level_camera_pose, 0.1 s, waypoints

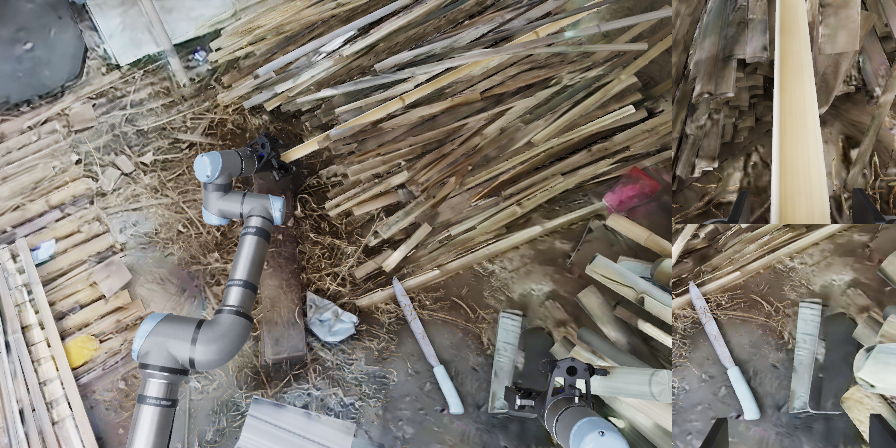R 392 1173 243, 4 88 47, 100 1 -10, 87. L -127 1453 974, 67 56 49, 44 23 -87, 67. Camera 1591, 0 89 46, 100 0 0
R598793311504588547600501490087 L468863494567556549544523413067

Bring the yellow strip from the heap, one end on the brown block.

L468863494567556548543523413066
